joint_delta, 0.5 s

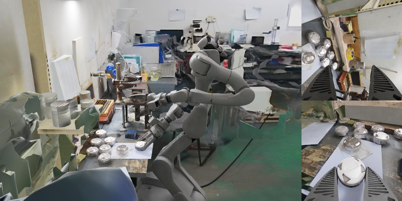R joints -81 -27 -66 -112 36 -35 -34, 359 153 42, 57 48 -67, 65 -76 1, 85. L joints 154 -17 -14 -165 -98 22 25, 364 252 362, 94 -2 -35, 35 -3 94, 119. Camera -328 1662 974, 36 -87 -34, -92 -38 0

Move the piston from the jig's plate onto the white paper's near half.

R495507493523492521508459 L500500500500500500500501
